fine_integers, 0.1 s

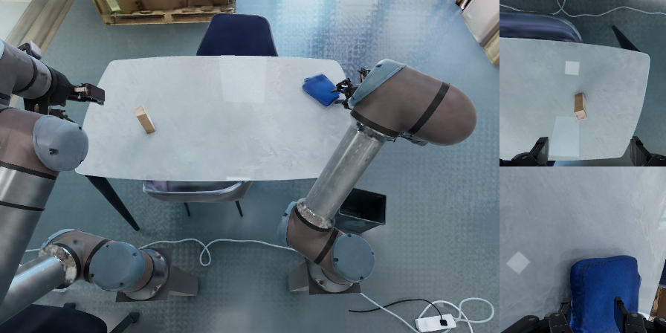R 705 -441 45, 55 44 -71, 55 45 71, 49. L 375 376 423, 46 3 -89, -1 100 3, 88. Camera -98 -30 958, 45 -2 -89, -3 -100 0
70479,-44073,4475,11287,23741,9806,4889,37491,37582,42272,-76,26665,453,8760

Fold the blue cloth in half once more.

71149,-43432,3182,11315,23758,9832,3158,37492,37582,42273,-77,26665,453,8760
